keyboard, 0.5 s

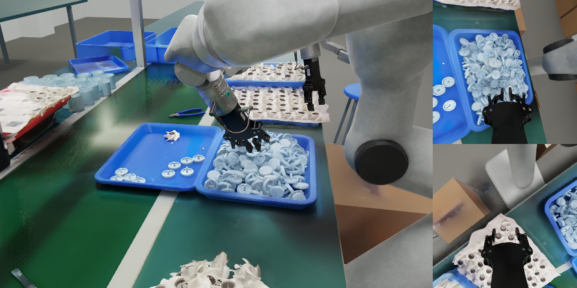R 305 408 1085, 19 96 -18, -70 0 -72, 55. L 83 392 762, 48 83 28, 85 -36 -37, 14. Camera 490, 0 45 89, 100 0 0

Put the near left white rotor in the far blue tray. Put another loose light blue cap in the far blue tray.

R> d1 f8 s1 L> d2 f5 w2 x1
